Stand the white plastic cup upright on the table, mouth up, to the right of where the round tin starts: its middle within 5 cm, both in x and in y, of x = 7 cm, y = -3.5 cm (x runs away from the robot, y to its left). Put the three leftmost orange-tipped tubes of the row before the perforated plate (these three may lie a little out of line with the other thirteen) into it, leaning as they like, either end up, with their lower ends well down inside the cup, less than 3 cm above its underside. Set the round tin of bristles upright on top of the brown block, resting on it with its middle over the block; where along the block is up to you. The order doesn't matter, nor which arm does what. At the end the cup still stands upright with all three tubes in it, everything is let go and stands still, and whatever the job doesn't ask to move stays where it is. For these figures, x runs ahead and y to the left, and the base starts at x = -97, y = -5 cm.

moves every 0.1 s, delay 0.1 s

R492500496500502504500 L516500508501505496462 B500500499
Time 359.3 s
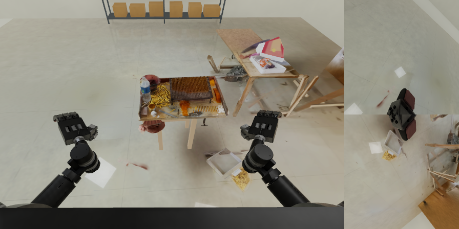C551 R621698381483563576598504519117e622652262 L371699375514563576599493488122e378652260 E500550

R484499493499503508500 L532500515502510492462
R480499491498503509500 L538500514503510488500
R479499490498503509500 L540502512503510486500
R477500489498503509500 L544503509503510483500
R477500489498503509500 L546502508503509480500
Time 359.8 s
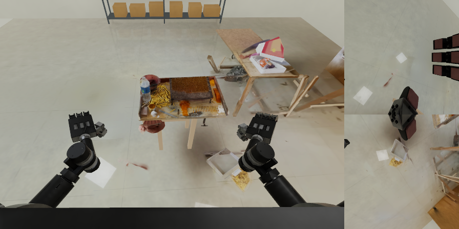C551 R612697377478562575597519513117e617653260 L389699382540553575592474470084e377652259 E500550

R476499488497503510500 L549498505503509478500
R475499487497502510500 L551495503503508476500
R474499487497502509500 L551490501502507474500
R474499487496502509500 L551486499502507472500
R473498486496501510500 L551478497503506468500
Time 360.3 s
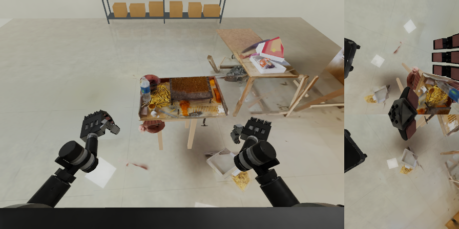C551 R599697370470562572593536507117e610653258 L418696385569522568565439454084e377652257 E500550

R473498485496501510500 L549473496502505467500
R472498485495500509500 L544465495501503464500
R472497484495500509500 L540457494501502461500
R473495484495500509500 L529451494500501458500
R471495483495499509500 L521444495498499454500
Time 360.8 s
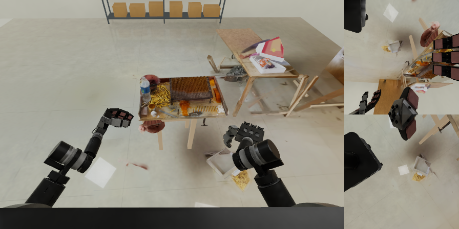C551 R584695361459563567585552503117e603653255 L442676383570467563507415448084e377653253 E500550

R472495483496499508500 L505443498496496453500
R473494482495499508500 L494443500495495452500
R472493481495498508500 L478450503493493451500
R472492482495498508500 L466459505491492452500
R473492481495497508500 L455472507489491452500
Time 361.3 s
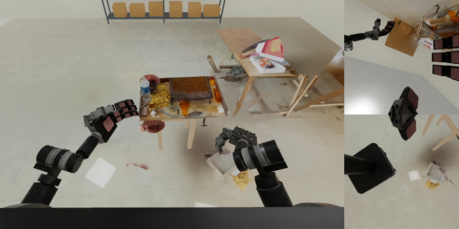C551 R568692351448562559576565499117e597653253 L439645383509431572437440451084e377653248 E500550

R473491481495497507500 L448483509486490453500
R474491479495497507500 L444500509483489453500
R475490480495497507500 L444512508483489454500
R475489479495496507500 L446528504480489454500
R475488479495496507500 L450538501478489456500
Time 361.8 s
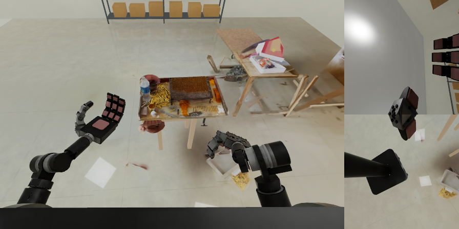C551 R554687340436559549567575497117e591652250 L410643387445479581418497443084e379654242 E500550

R478489478495496506500 L460546495477490459500
R478488478496495506500e498500500 L467551491477491460500
R479488478496495506500e500500501 L478554484476492461500
R481488479496495505500 L487553479475493463500
R481487479496495505500 L497550473475494464500
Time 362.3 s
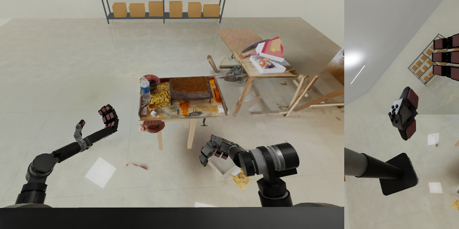C551 R541680326425555536557582495117e588651249 L391673381452567556444526421084e386654239 E500550

R482486478496495505500 L504548469475496465500
R484487479496495505500e500500503 L511539465476498467500
R485487479496495505500e503500505 L517532461476499468500
R487487480497494504500 L521523458477501469500
R487487479497494504500 L523515457479502471500
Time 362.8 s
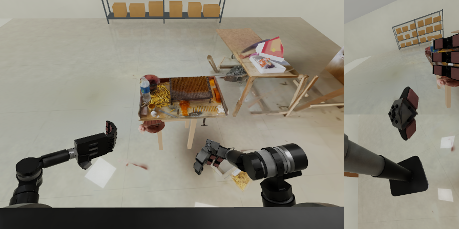C551 R533673315417550525551586494117e586650249 L398693362502598518461517410084e387653239 E500550

R488488479497495503500 L521508457481504474500
R489489481498495503500e502500505 L520502459483505476500
R490488481498494504500e506501507 L518497460484506479500
R492489482498494503500 L517493461487507482500
R493490483498496502500 L514493464489508485500
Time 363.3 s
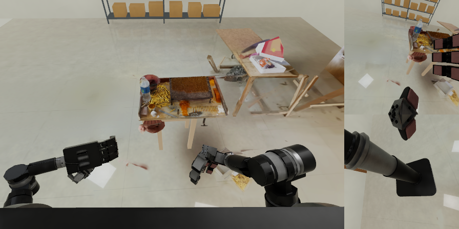C551 R527667304412546513546589495117e585650250 L410694339547587483457505410084e384653239 E500550

R493490483498496502500 L512495464491509487500
R496495491499497502500e504501505 L506497481496505494500
R499499498e506501506 L501500496
hold
hold
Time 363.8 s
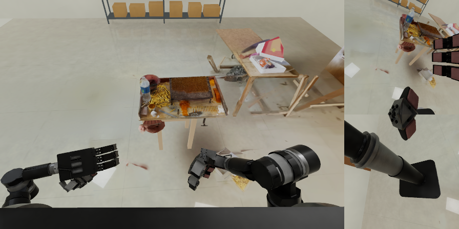C551 R524664299410543508543590495117e585650251 L414693328556577470450503414084e383653239 E500550

hold
B504498500
B509496501
B513494502
B517492503
B519491503
B520490503
B520490504
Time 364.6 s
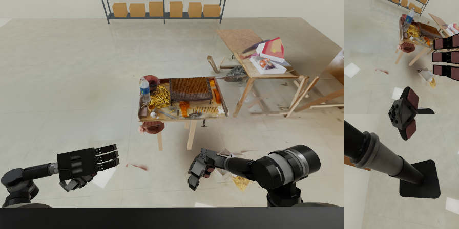C551 R525665296410543509543590495117e585651247 L415694327556577469449503414084e383654238 E500550

B520490504
B520490504
B520490504
B520490504
B520490503
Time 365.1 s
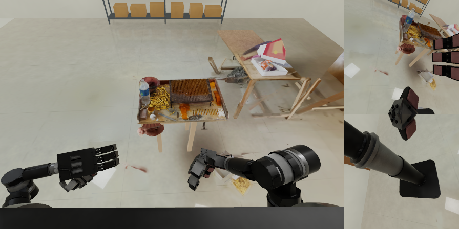C550 R526664297410543508543590495117e587650249 L416693327556577469449503414084e385653237 E500550

B520490504
B520489504
B520489504
B520489504
B521490503
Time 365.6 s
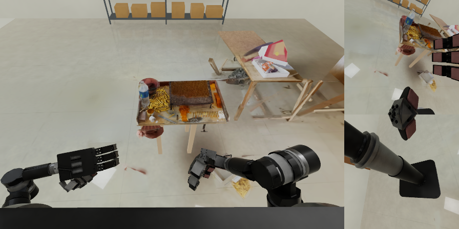C550 R526662299410543509543590495117e586649249 L416691329556577469448503414084e384652240 E500550

B521490504
B521490504
B520490504
B520490504
B520490504
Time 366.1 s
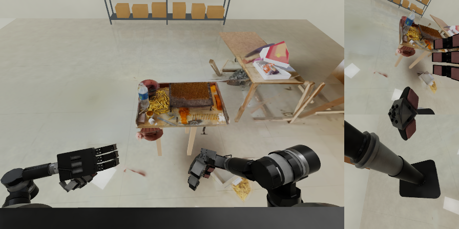C551 R522667293410543509543590495117e582654244 L412696323556577469449503414084e380657234 E500550

B520490504
B520490504
B520489504
B520489503
B520489504
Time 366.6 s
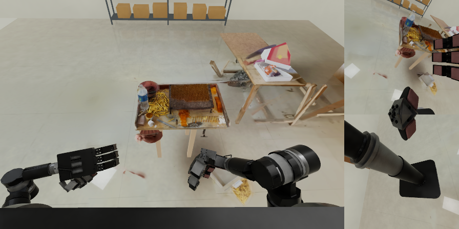C550 R521664296410543509543590495117e581651246 L410693326556577469448503414084e378654237 E500550

B520490504
B520490504
B520490504
B520490503
B520490504
